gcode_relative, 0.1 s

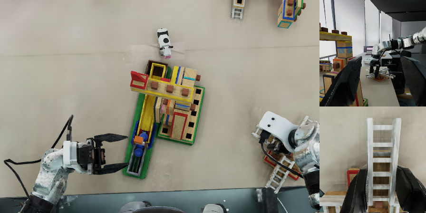R 260 -294 30, 16 23 -96, 82 -57 0, 31. L 212 80 206, 6 -91 42, -100 -7 -1, 51. Camera 78 5 928, 31 -1 -95, -2 -100 0

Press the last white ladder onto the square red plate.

T1 G91 G1 X0.1 Y0.4 Z0.6 A0.1 B0.1 C0.3 S0.0
T2 G91 G1 X0.0 Y0.0 Z0.0 A0.0 B0.0 C0.0 S51.4
